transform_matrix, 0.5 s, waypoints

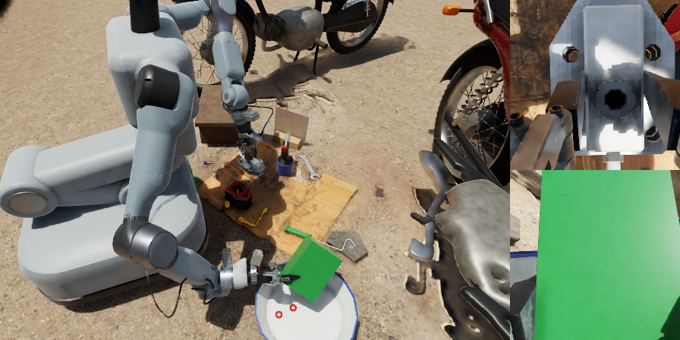R 267 -477 167, 95 -30 3, -24 -71 66, 74. L 308 55 190, 13 -25 -96, -88 -47 0, 36. Camera -20 -871 1109, 24 66 -71, 94 -35 0
right matrix: 0.174 -0.240 0.955 0.267 0.636 -0.713 -0.295 -0.477 0.752 0.658 0.029 0.167; gripper: 0.074
left matrix: 0.453 -0.881 0.133 0.308 -0.847 -0.472 -0.246 0.055 0.280 -0.002 -0.960 0.190; gripper: 0.036

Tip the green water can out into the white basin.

right matrix: 0.159 -0.295 0.942 0.265 0.596 -0.732 -0.330 -0.483 0.787 0.614 0.059 0.168; gripper: 0.032
left matrix: 0.448 -0.884 0.133 0.288 -0.847 -0.468 -0.251 0.053 0.284 -0.001 -0.959 0.198; gripper: 0.000
